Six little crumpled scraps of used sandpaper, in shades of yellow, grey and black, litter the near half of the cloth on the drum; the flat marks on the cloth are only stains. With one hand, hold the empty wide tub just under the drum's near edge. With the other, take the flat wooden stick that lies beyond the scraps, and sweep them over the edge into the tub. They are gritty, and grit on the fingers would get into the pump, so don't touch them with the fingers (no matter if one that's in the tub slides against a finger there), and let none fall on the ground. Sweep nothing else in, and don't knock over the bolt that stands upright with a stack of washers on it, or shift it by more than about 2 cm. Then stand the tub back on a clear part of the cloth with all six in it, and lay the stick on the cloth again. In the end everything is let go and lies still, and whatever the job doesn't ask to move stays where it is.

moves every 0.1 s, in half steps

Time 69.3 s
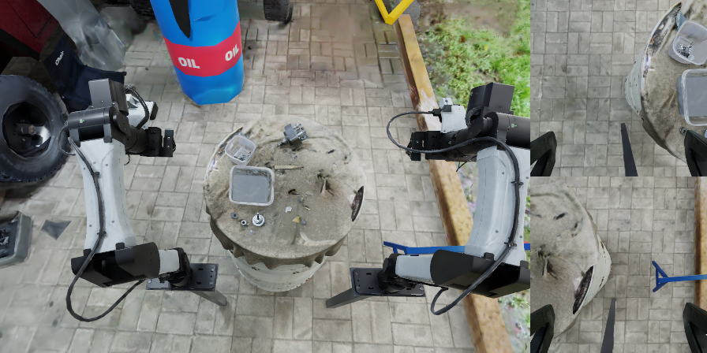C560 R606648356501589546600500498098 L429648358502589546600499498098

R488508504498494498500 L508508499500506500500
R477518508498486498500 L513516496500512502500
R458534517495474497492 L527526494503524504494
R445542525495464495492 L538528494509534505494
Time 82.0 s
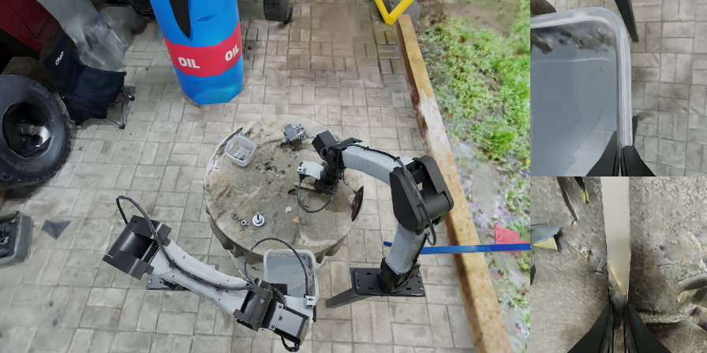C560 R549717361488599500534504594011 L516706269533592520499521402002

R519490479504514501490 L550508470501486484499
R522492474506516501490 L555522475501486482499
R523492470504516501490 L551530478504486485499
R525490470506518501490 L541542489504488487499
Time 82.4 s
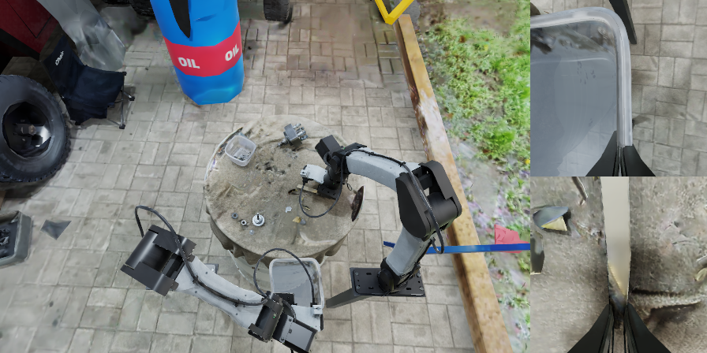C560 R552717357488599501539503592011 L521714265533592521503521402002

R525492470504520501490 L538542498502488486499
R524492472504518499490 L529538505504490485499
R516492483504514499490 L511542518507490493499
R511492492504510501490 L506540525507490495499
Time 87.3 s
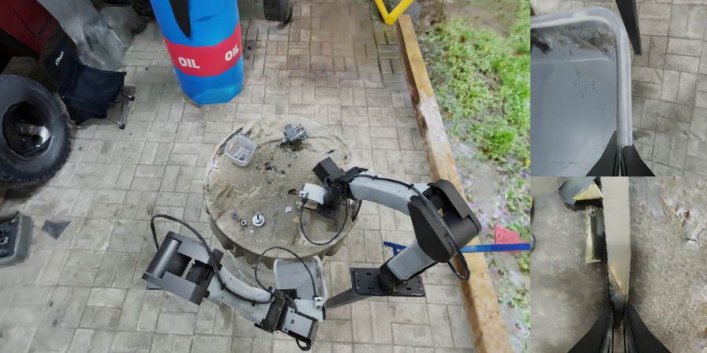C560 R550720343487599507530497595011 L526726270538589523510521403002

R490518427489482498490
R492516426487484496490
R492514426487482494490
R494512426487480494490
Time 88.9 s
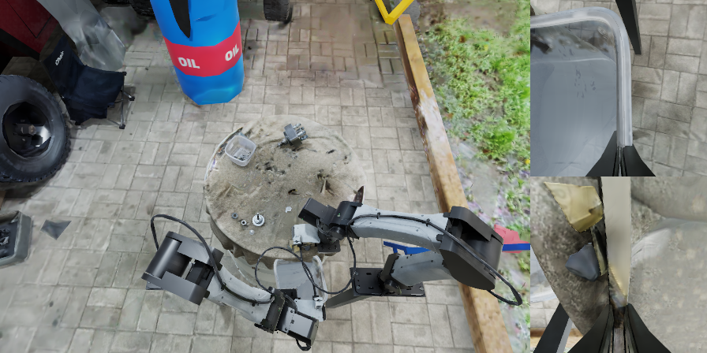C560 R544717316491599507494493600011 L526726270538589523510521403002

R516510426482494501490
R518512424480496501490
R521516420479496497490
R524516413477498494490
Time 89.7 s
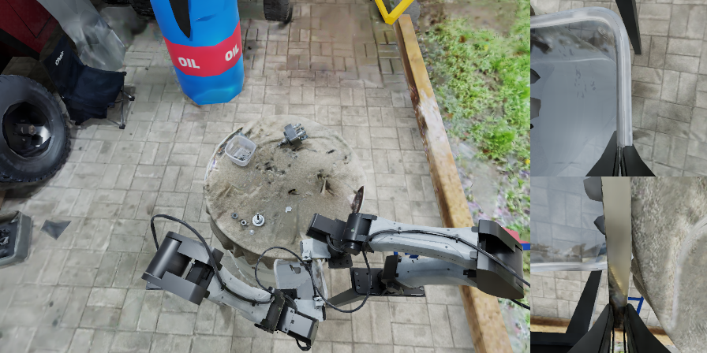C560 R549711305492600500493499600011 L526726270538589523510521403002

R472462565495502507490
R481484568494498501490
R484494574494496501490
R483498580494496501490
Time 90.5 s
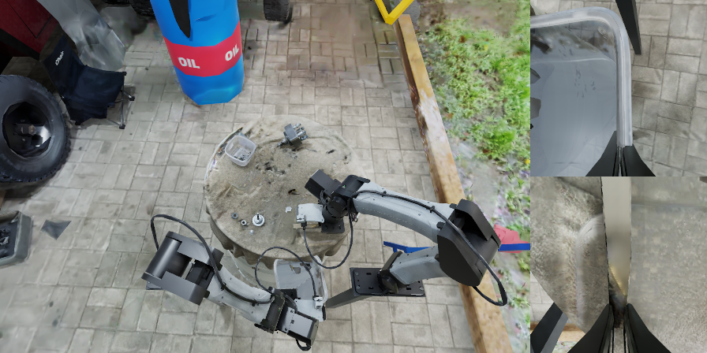C560 R547709328492600500499500600011 L526726270538589523510521403002

R480506566497496505490
R478506566497496505490
R477506573495496505490
R478506591497500505490
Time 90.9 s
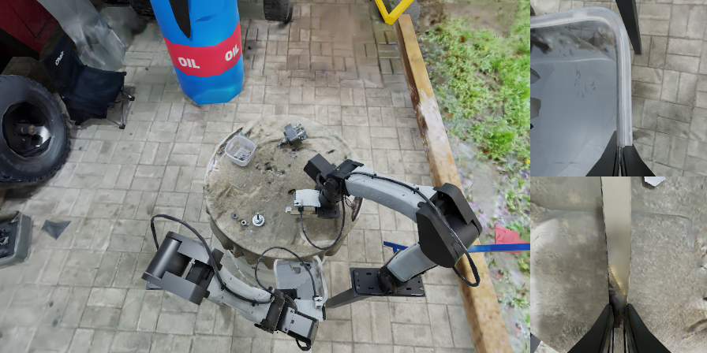C560 R545710340491600500500500600011 L526726270538589523510521403002

R483508568497498505490
R482508566497498505490
R480508574497500505490
R480510586495502505490
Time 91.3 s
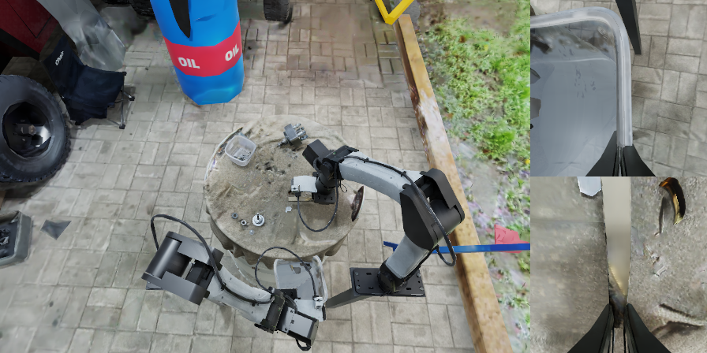C560 R543711352491600501502499600011 L526726270538589523510521403002

R485512567495500505490
R487514557495498505490
R487514547495498505490
R487514547494500503490
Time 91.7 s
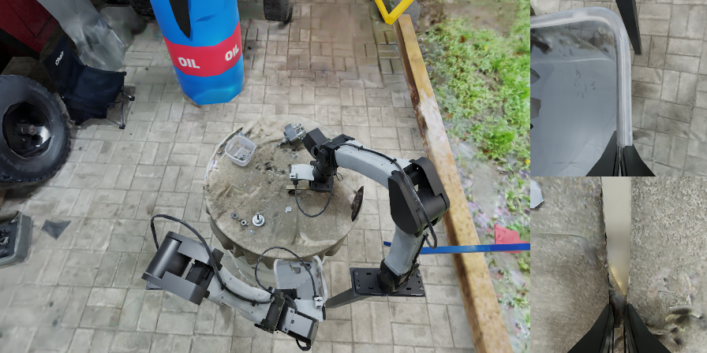C560 R542712361489599502504498600011 L526726270538589523510521403002

R490516538492500503490
R489516532492500503490
R492518526492500503490
R491518522492500503490
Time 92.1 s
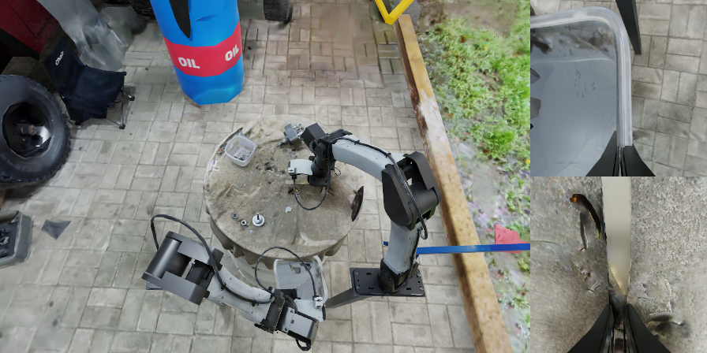C560 R542713366489599502504499600011 L526726270538589523510521403002

R491518522492498503490
R491518522492498503490
R491520522494500503490
R492520515492500503490
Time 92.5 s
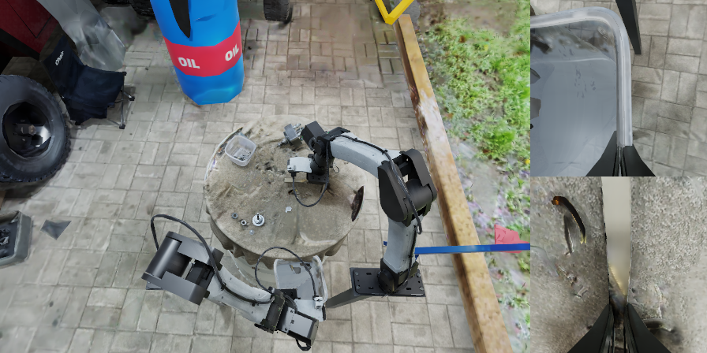C560 R541715369489599501505499600011 L526726270538589523510521403002

R494518511492500503490
R491516509494500503490
R491518508494498503490
R491520506494498503490
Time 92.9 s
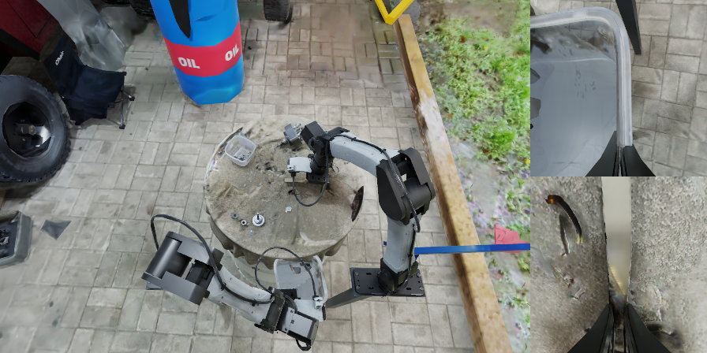C560 R541716369489599501505500600011 L526726270538589523510521403002

R500500500500500500490
R500500500
hold
hold
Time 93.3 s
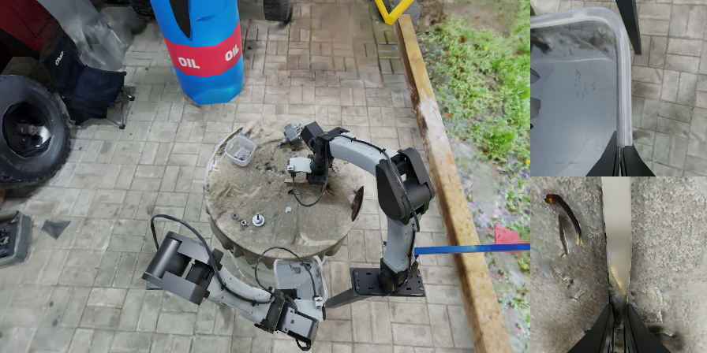C560 R541716369489599501505500600011 L526726270538589523510521403002

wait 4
R494508499497500496490
R489518498495498493490
R491522491495500493490
R490524487495500495490
R492526477495500495490
R499530466493500495490
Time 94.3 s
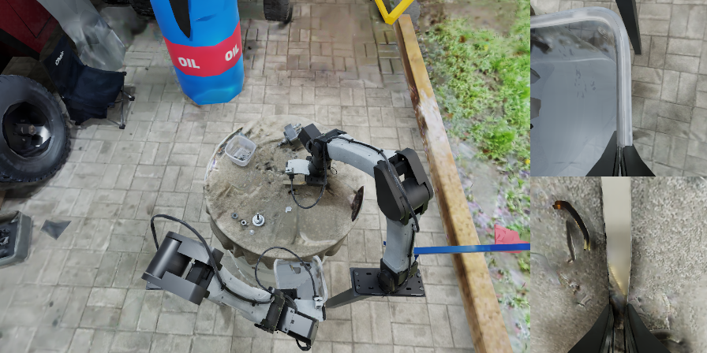C560 R540718367491600500504501600011 L526726270538589523510521403002

R499530454495500497490
R498522452
R498514448
R501516443496500501490
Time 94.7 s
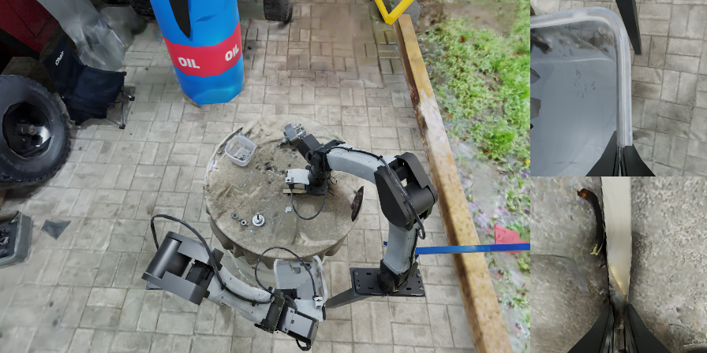C560 R540720360490600501504500600011 L526726270538589523510521403002

R502518439
R503520433493498497490
R501520431491498493490
R503524429491498491490
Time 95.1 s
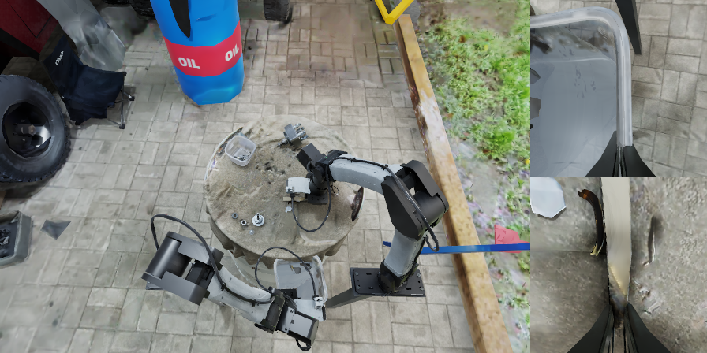C560 R540720353490599503503497600011 L526726270538589523510521403002

R505524428491498491490
R508526426489498492490
R510528423489496494490
R512530423489496496490
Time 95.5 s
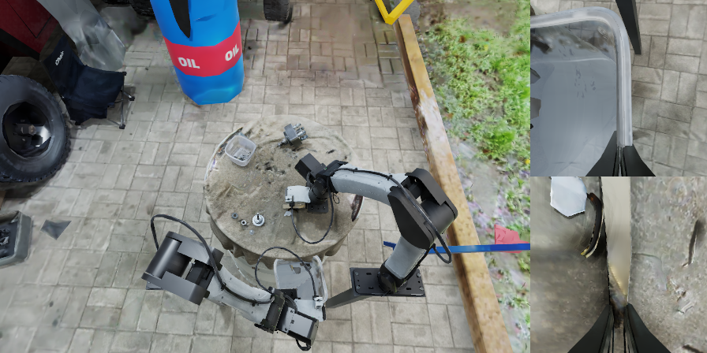C560 R540720346490599506501495600011 L526726270538589523510521403002

R513530419487496496490
R515532415483498495490
R514536413483498495490
R514530411481500495490
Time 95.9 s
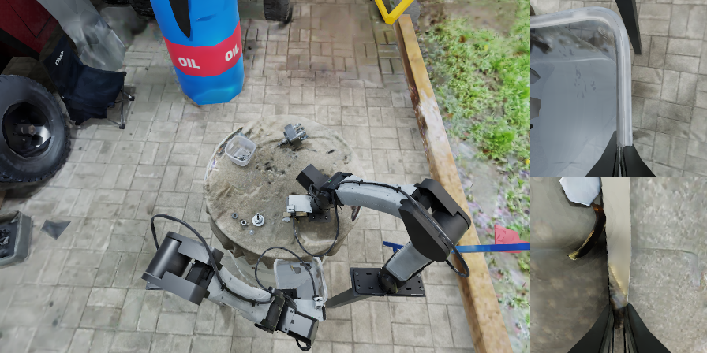C560 R540720339488599508500492600011 L526726270538589523510521403002

R515528406479500493490
R515530406478500491490
R516530410478500491490
R516536414480500489490
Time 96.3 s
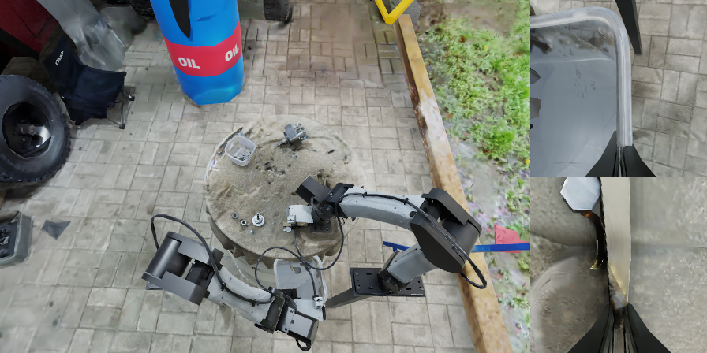C560 R540720330488599508500492600011 L526726270538589523510521403002

R519538418480500489490
R519538418480500489490
R523530415478498487490
R524526411477498485490
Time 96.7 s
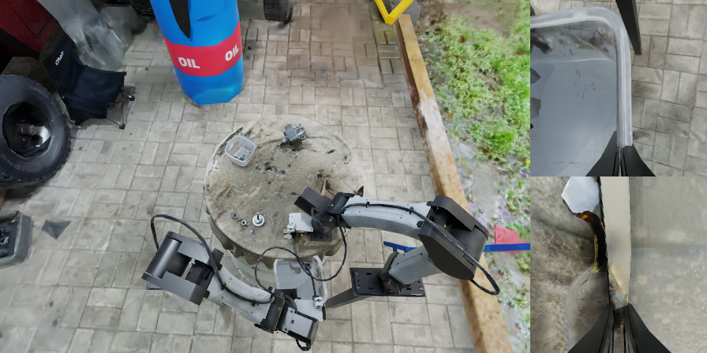C560 R540720324488599509500491600011 L526726270538589523510521403002

R524526413477498483490
R525522415479500481490
R527518419479500481490
R528518421479500483490
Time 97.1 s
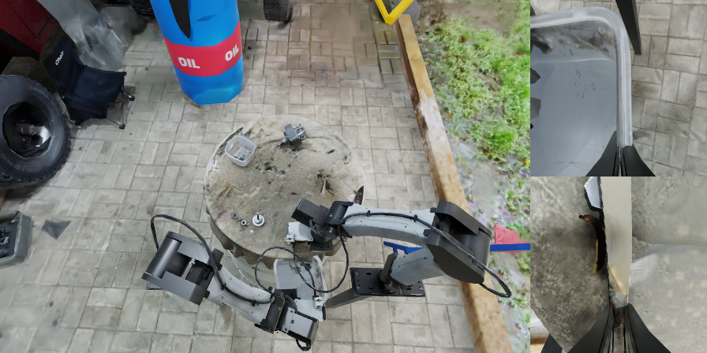C560 R540719317491599509499491600011 L526726270538589523510521403002

R527518419480500489490
R527520417478498491490
R528522410477498494490
R530526408474498492490
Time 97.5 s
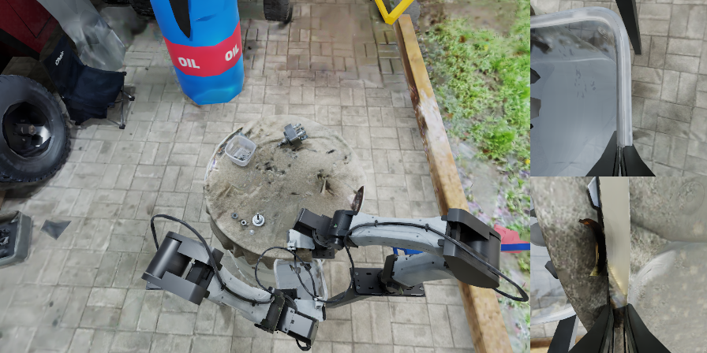C560 R540716312489599513499487599011 L526726270538589523510521403002

R531518404472500490490
R532510398468500489490
R532480422466500487490
R522450462472502490490
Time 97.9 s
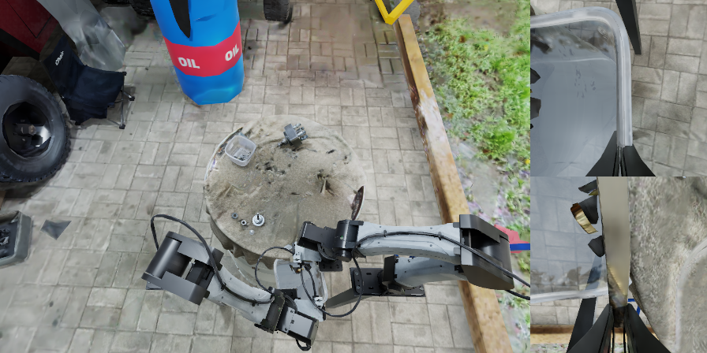C560 R546715302496600504497496600011 L526726270538589523510521403002

R494448523486502502490
R466458566494502513490
R476480579495498507490
R485494555494492503490
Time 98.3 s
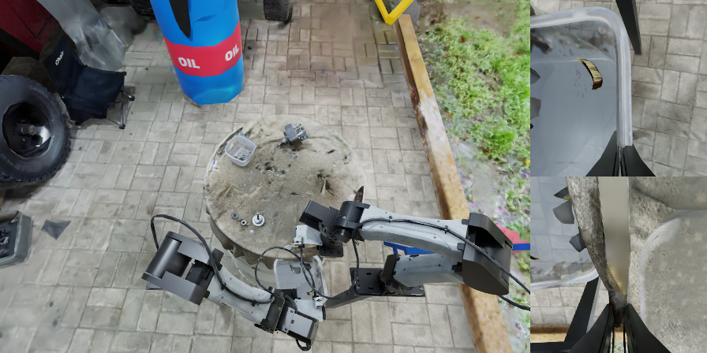C560 R545709311493600502503498600011 L526726270538589523510521403002

R485500555494490501490
R482500566494492503490
R479500580495494505490
R478502564497492507490
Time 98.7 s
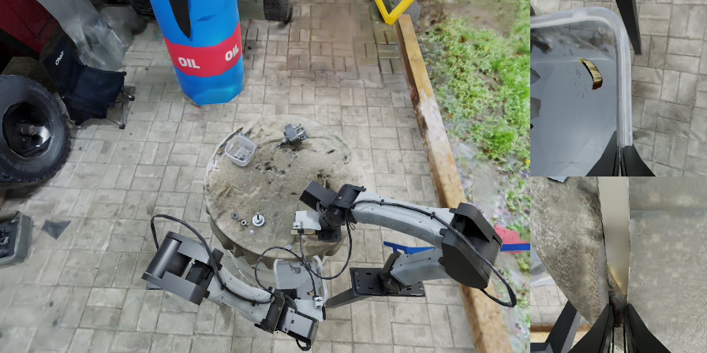C560 R545710322493600501504500600011 L526726270538589523510521403002

R478502554497492507490
R479504548495492505490
R480504550495494505490
R481506544497494505490
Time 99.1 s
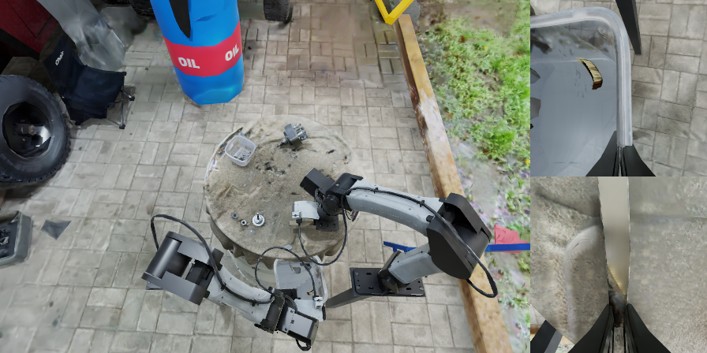C560 R544711329492600500502500600011 L526726270538589523510521403002

R481506535497496505490
R482506529497496505490
R482508527497496505490
R482508525497496505490
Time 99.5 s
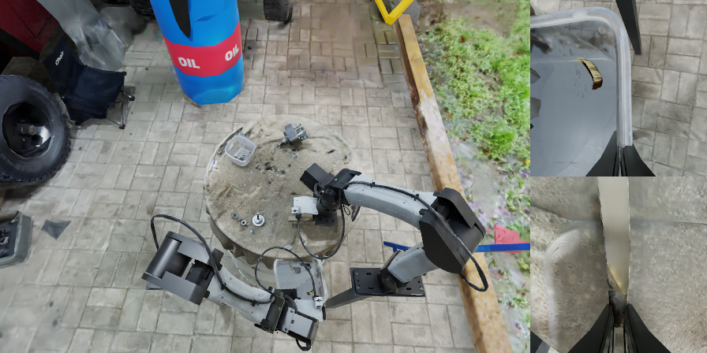C560 R543712333491600501502500600011 L526726270538589523510521403002

R482510525494498503490
R484510525494498503490
R483510523
R484506517
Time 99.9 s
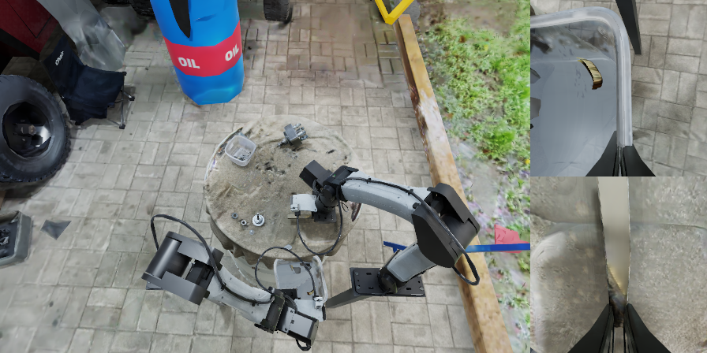C560 R543713335491600500502500600011 L526726270538589523510521403002

R484506511
R483508509
R485512508
R500500500500500500490
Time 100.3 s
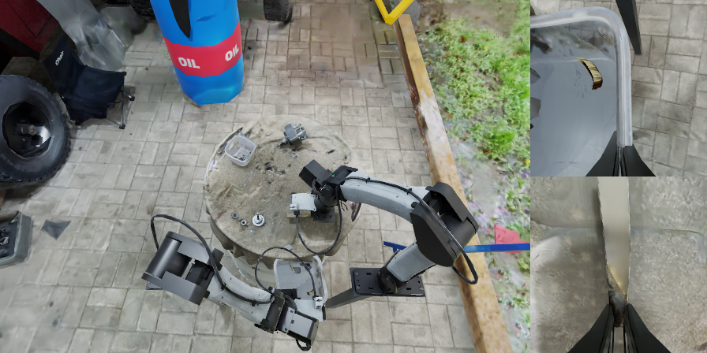C560 R542714336490600501501499600011 L526726270538589523510521403002

R500500500
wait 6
R488508476500490498490
R474518452497480496490
R468530430497474492490
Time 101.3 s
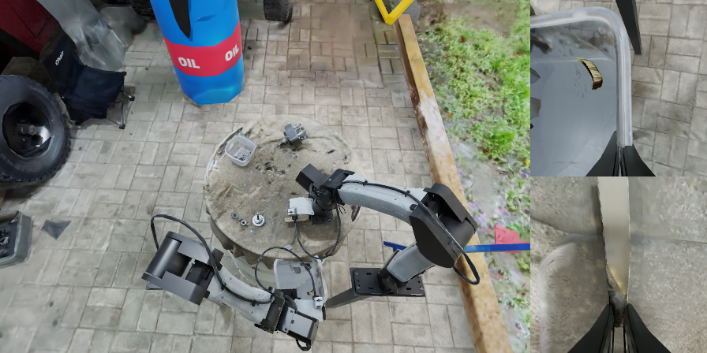C560 R540715332491600500495500600011 L526726270538589523510521403002

R468538428497472492490
R481542448497482494490
R497546468497492494490
R508542476497500492490
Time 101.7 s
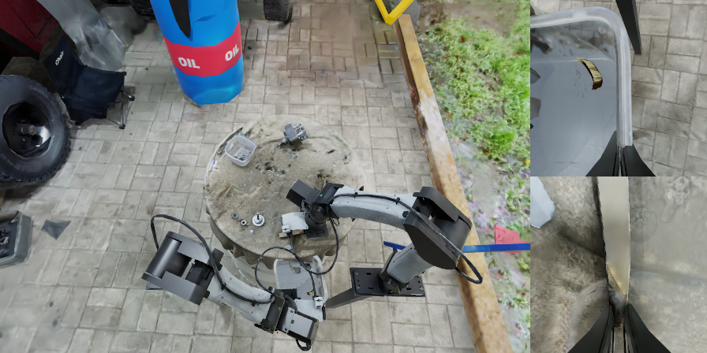C560 R536719325491600499484500599011 L526726270538589523510521403002

R510534474497500492490
R511526468497500492490
R516524459497500492490
R518520448494500491490
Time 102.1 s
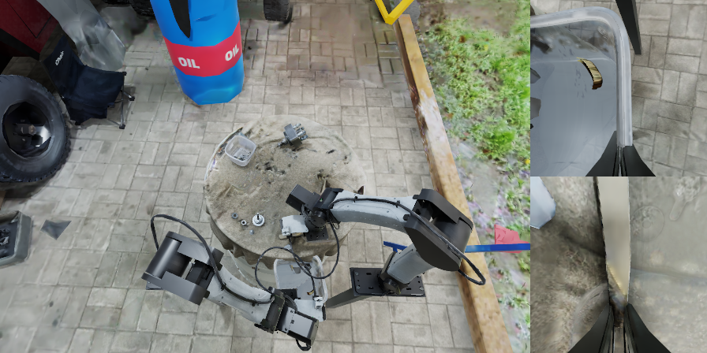C560 R536720324492600503485496599011 L526726270538589523510521403002

R520516436490498489490
R519510432489498492490
R523510429487500494490
R522508434487502496490
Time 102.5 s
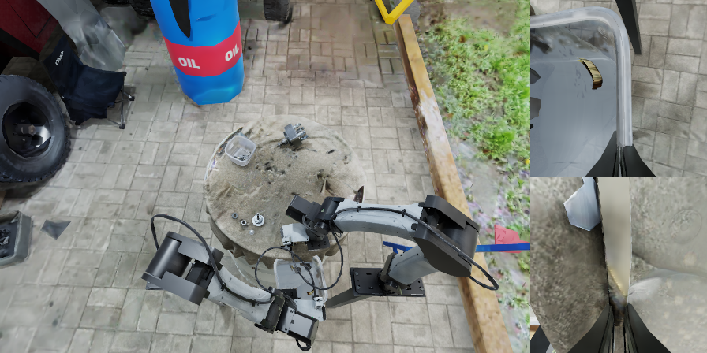C560 R536719317493600504484495599011 L526726270538589523510521403002

R520502436487502496490
R520500436489504496490
R520502434489504494490
R519506432487506492490
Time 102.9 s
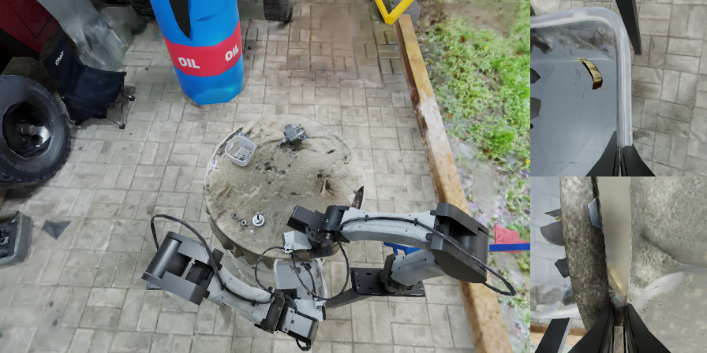C560 R537716312492600506484493598011 L526726270538589523510521403002

R519510430485508492490
R522508425485508492490
R525504417481508493490
R522478438479506493490
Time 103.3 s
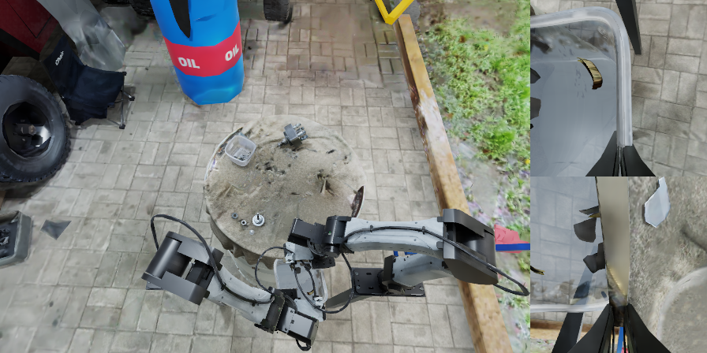C560 R540715303496600503485496599011 L526726270538589523510521403002

R510444474485508496490
R488442526493506505490
R469454562498506512490
R480478576497504509490
